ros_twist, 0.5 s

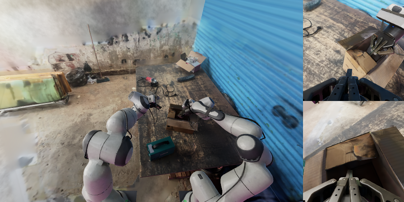R 640 -221 205, 14 65 -75, 86 -45 -23, 0. L 660 -52 313, 27 -65 -71, -79 -57 22, 0. Camera -72 8 1149, 70 2 -72, 1 -100 -2

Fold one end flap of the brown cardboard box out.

right_twist: {linear: {x: 0.006, y: 0.021, z: 0.038}, angular: {x: 0.00, y: 0.00, z: 0.00}}
right_gripper: {position: 0.000}
left_twist: {linear: {x: 0.000, y: 0.000, z: 0.000}, angular: {x: 0.00, y: 0.00, z: 0.00}}
left_gripper: {position: 0.000}
